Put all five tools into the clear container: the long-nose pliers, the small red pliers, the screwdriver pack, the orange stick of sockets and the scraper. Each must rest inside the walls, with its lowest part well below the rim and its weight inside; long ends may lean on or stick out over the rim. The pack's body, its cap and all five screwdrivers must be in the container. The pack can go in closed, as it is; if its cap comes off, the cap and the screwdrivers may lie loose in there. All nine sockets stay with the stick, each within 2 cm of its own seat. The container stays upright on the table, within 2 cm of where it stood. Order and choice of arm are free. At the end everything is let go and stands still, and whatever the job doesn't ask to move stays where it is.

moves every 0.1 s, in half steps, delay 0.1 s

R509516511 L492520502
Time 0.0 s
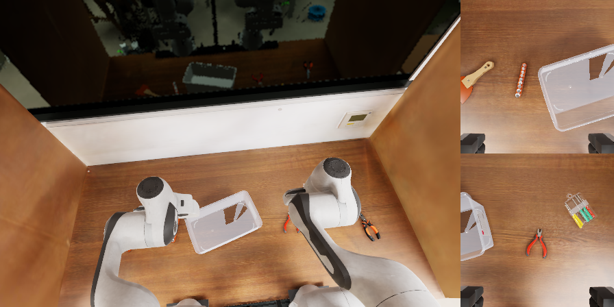C561 R568720323500600502599500512079e581637207 L445723310499600499600502509079e456636197

R519532521 L484540503
R530552534500494500500 L474562504500508500500
R532554538498488502500 L472566506500512500500
R532554538498486502500 L472566504502514500500
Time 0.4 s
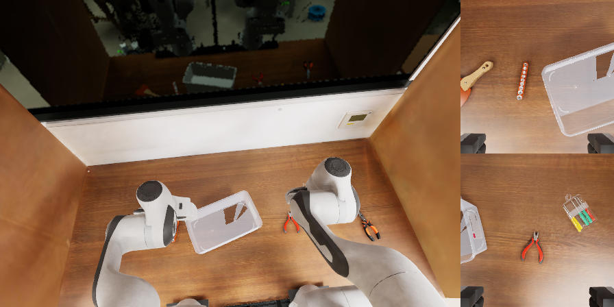C561 R572727327499600502599501515079e580634215 L442732311499600499600501506078e456634202

R532550540498484502500 L474566504502516500500
R532552540498482502500 L474566504500518500500
R534552538498482504500 L474566504500520500500
R534552538498480504500 L474566504500520500500
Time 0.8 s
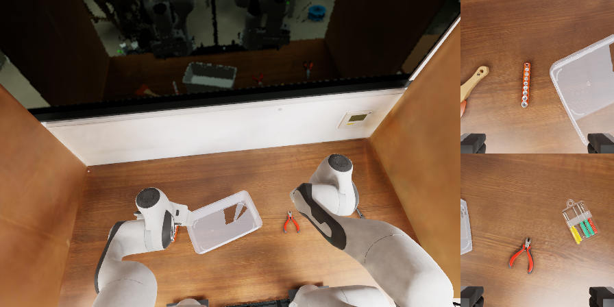C561 R578738335497600500596503527079e581630231 L436746311499600499600501493078e453631213

R530552538498478504500 L474568502502520498500
R528552538498478504500 L474566502502520498500
R530554538498480504500 L474566502500520500500
R530554536498480504500 L478566503500518500500
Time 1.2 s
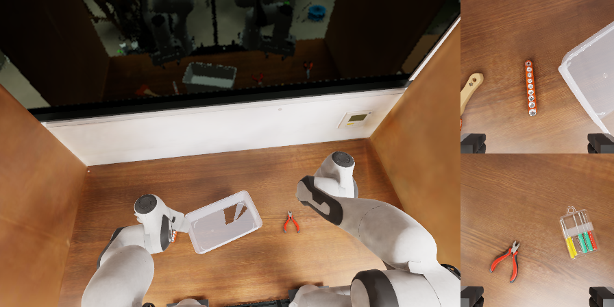C561 R584748341496600497591505541079e581630246 L432758311500600500598500480078e450630226

R530554536498478504500 L476568503502518500500
R530556534498478504500 L476568503502516498500
R530556534498480504500 L480568501500514498500
R528556534498482504500 L488558505500512500500
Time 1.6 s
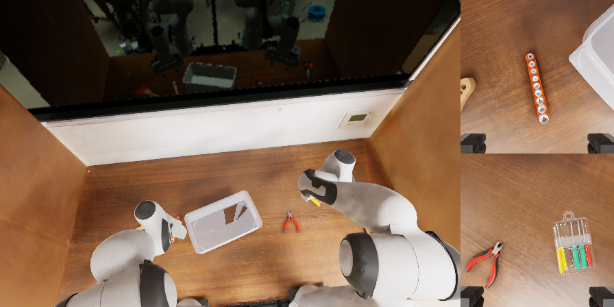C561 R591761349494600494582508556079e580633264 L426773311500600500594500466078e447631245

R528556534500482504500 L490548503500508500500
R528558532500484504500 L494534502
R526560530498486504500 L494528502502502500500
R522554525498490502500 L496528504
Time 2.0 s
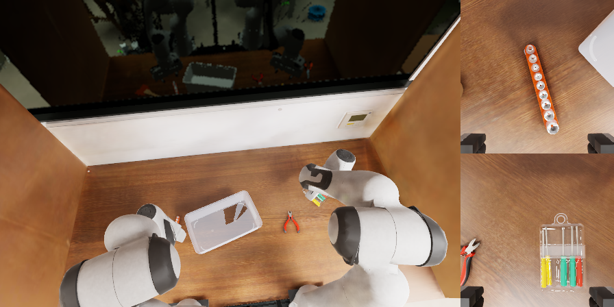C561 R597773355492599492574511566079e580639279 L424783311500600500592500461078e446635259

R519546523500494502500 L498530502
R511534515 L498530502
R509528513 L498528502
R507526510 L498530502
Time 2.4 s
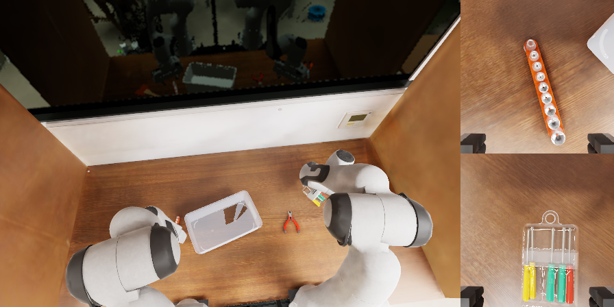C561 R601781358491599491572512569079e581644288 L424787311499600500592501461078e445638265

R507526510 L498530502
R507528508 L500522502
R505526508 L500512502
R504518506 L500504502
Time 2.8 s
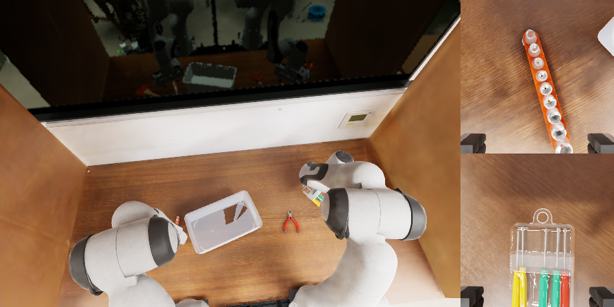C561 R602786360491599491572512569079e582648292 L424793311499600500592501461078e442642271

R502514506
R502514504
R502518502
R504518504
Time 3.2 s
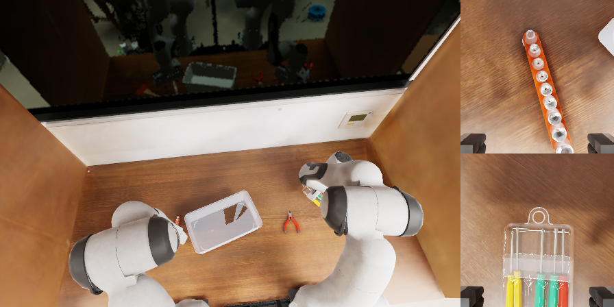C561 R603789360491599491572512569079e582650295 L424793311500600500592501461078e442642272

R502514504
R502512502
R500508500
R500504502
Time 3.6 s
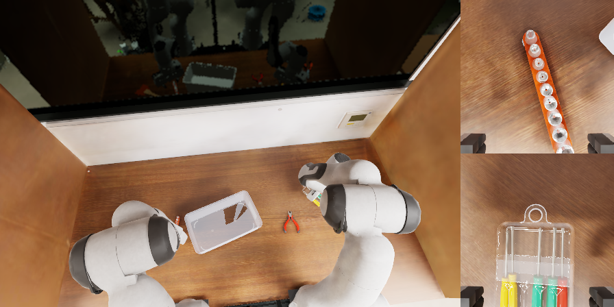C561 R603791361491599491572512569079e583651296 L424794311500600500592501461078e441643272

hold
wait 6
R498506498500506500500 L500506500
R496510498500510500500 L502512502498502500500
R494512496500508500500 L502512502
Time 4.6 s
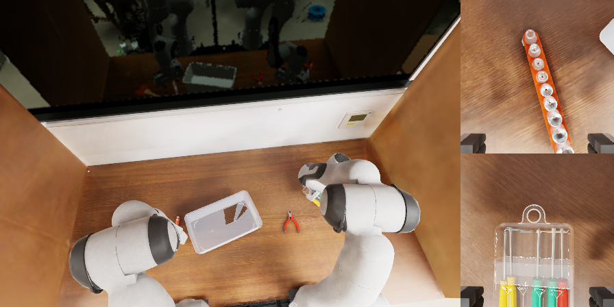C561 R603792361491599492573512567079e583651297 L424794311500600500592501461078e441643272

R496512498 L502510502
R498512498 L500508500
R500514500 L500512498
R500510500 L500510500
